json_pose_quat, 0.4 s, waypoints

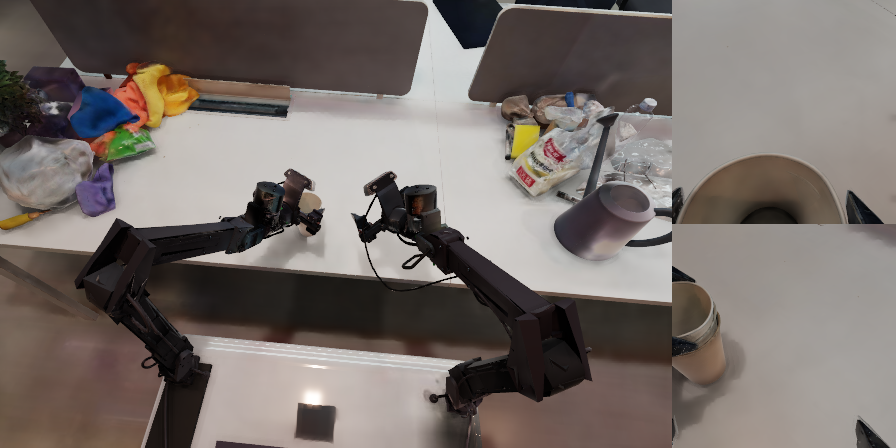R 368 -79 163, 62 59 -52, 69 -72 0, 87. L 398 71 116, 72 -45 -52, -53 -85 0, 78. Camera -124 -31 871, 53 3 -85, 9 -100 2
{"right": {"position": [0.368, -0.079, 0.163], "rotation": [0.182, -0.810, -0.325, -0.454], "gripper": 0.087}, "left": {"position": [0.398, 0.071, 0.116], "rotation": [0.137, 0.837, -0.240, 0.472], "gripper": 0.078}}

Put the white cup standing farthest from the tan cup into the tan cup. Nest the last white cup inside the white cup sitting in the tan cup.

{"right": {"position": [0.369, -0.079, 0.163], "gripper": 0.088}, "left": {"position": [0.379, 0.086, 0.143], "rotation": [0.133, 0.837, -0.236, 0.476], "gripper": 0.087}}
